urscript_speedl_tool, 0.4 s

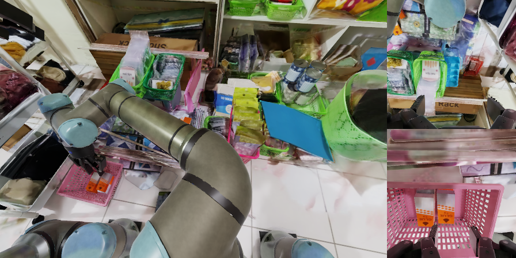R -411 616 178, -2 93 -38, 98 -5 -18, 47. L -415 199 392, 3 84 55, -100 0 6, 87. Camera 750, -3 86 52, 100 3 0

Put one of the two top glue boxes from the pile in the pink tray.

speedl(in_tool([0.013, 0.008, -0.005, 0.00, 0.03, 0.12]), a=5) # right
rq_move(118) # right
speedl(in_tool([0.000, 0.000, 0.000, 0.00, 0.00, 0.00]), a=5) # left
rq_move(1) # left
